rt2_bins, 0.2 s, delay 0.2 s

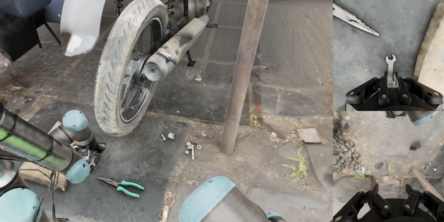R 369 -477 426, 49 -2 -87, 2 100 -1, 87. L 397 403 14, 33 10 -94, -31 95 0, 25. Camera -334 -100 928, 76 18 -63, 23 -97 0

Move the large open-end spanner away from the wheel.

0 128 128 128 128 128 128 0 127 128 128 128 128 128 250
